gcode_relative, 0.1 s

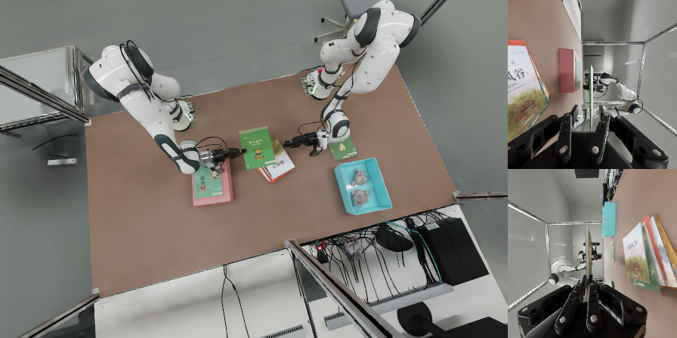R 396 -143 237, 5 100 0, -1 0 -100, 6. L 410 97 237, -4 -100 0, 0 -1 100, 45. Camera 696 -162 1167, -20 5 -98, 24 97 0

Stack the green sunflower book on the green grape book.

T1 G91 G1 X0.2 Y5.0 Z-0.4 A0.0 B0.0 C0.0 S0.0
T2 G91 G1 X0.0 Y0.0 Z0.0 A0.0 B0.0 C0.0 S44.5
